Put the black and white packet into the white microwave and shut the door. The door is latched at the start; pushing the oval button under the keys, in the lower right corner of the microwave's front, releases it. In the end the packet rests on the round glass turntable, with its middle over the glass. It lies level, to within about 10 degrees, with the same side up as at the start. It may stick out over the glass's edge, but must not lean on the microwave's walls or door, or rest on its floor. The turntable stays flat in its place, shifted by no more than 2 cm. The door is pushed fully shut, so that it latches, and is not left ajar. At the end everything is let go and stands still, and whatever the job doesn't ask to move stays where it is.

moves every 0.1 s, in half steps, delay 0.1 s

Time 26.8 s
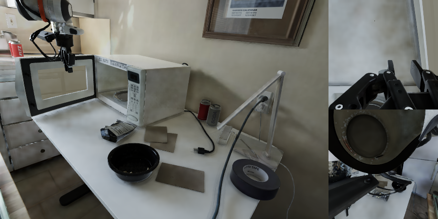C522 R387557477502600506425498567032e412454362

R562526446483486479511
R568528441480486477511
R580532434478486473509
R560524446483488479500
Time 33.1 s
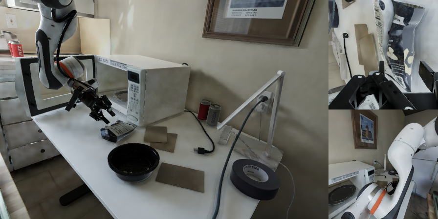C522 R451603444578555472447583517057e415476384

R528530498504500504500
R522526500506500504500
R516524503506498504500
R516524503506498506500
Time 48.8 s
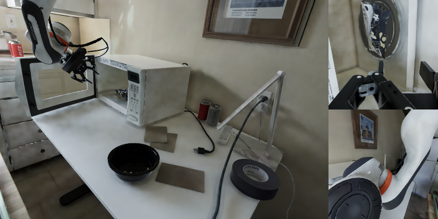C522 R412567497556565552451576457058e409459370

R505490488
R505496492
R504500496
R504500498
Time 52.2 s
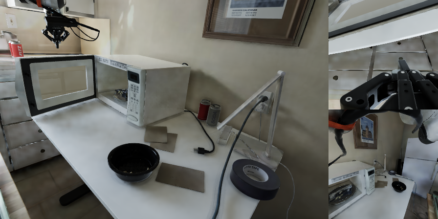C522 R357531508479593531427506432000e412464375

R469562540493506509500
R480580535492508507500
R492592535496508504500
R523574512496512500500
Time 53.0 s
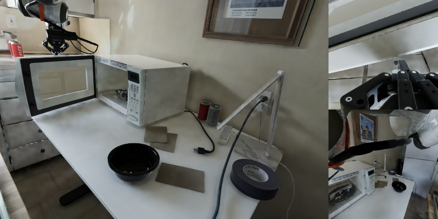C522 R355546508475593526426499433000e413469380

R579504430493516490500
R564506441493516492500
R570508437491518491500
R569508433489520489500
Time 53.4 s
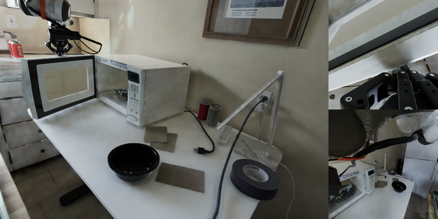C522 R363546501479595524423499436000e415464373

R575506427489520489500
R560504442491518491500
R570502441489518491500
R576500443487520489500
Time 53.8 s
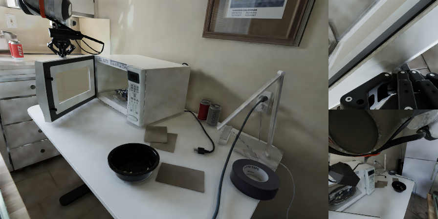C522 R372547492484596521419499441000e415458366

R586500438485520489500
R571498451489518491500
R575496455489516491500e481472461
R581496454487516491500
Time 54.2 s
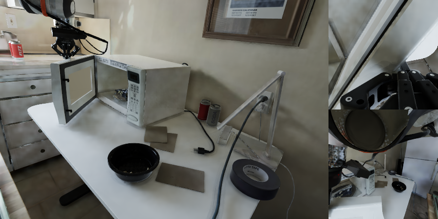C522 R381547486488598517416499446000e415454361

R593494453487516491500
R578492464491512491500
R586492470489512491500
R590494472489512491500
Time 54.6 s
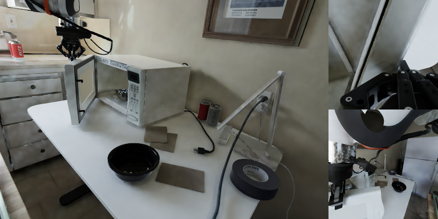C522 R391548480492599513413499451000e414452357

R600494473487514491500
R579494480490510495500
R583492486492510495500
R588490492490510495500
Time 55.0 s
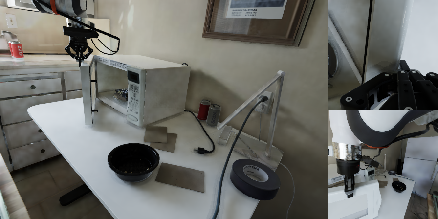C522 R403548476496600508410500456000e414451355

R600488495490512495500
R580486500492510495500
R587488510494510496500
R591492514494508496500
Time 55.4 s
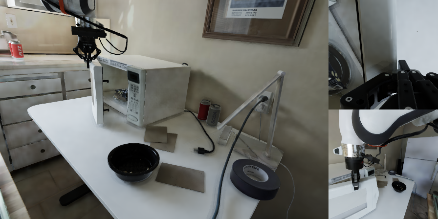C522 R414548474497600504408499461000e416451355

R604494519492510497500
R584498520494506496500
R586502530494506498500
R591504536496504498500
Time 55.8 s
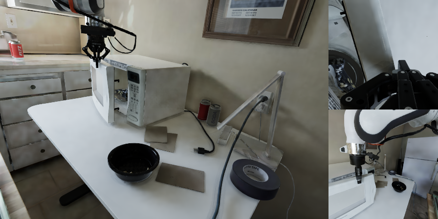C522 R425546474499600502406500465000e418452356

R591504538
R595506545
R592506548
R575508543
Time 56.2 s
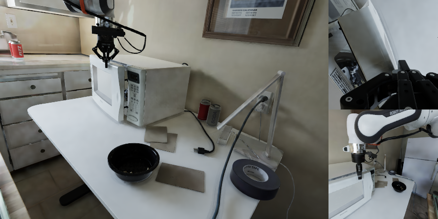C522 R436546477500600502406500466000e423455359

R563510546
R557510548
R560508550
R566508558
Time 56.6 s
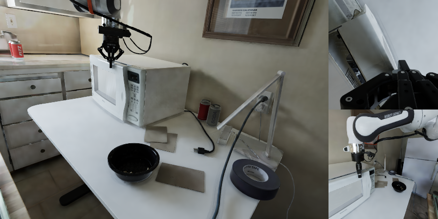C522 R439546479498600499406497466000e426459362

R570508561504502494500
R573508563506502494500
R573510565508502493500
R573510567508502493500
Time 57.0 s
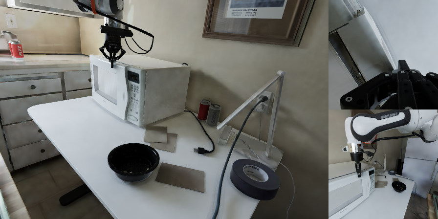C522 R441546480497600496406496466000e427461364

R571510565508502493500
R566510562508502493500
R566510562509504491500
R566510562511504491500
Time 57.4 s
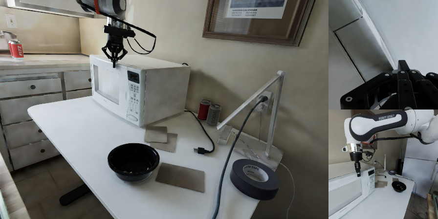C522 R442546481496600495406494465000e429464367

R566510562511504491500
R567510564513504489500
R567510564513504489500
R567510564513504489500
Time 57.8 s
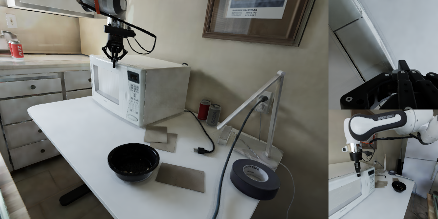C522 R442546481495600494406494465000e429464367

R567510564513504489500
R567510564513504489500
R567510564513504491500
R547504541513504491500
R527498520513504491500
R525498516513504491500
R508490495513504491514
R490482471511504491505
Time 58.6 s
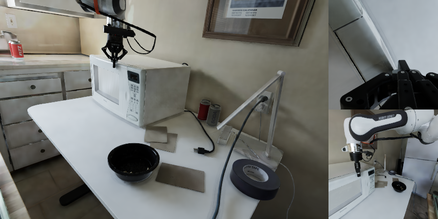C522 R442546482497600496406495465001e428463366

R474474450510504493500
R481478451506506494494
R481458427502506494540
R482438411502504494540
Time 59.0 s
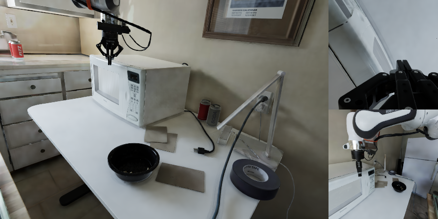C522 R437541477497600499406497465005e424456359

R487418401502504494540
R493406394502504494540
R502430418501504492540
R508460441499502492540
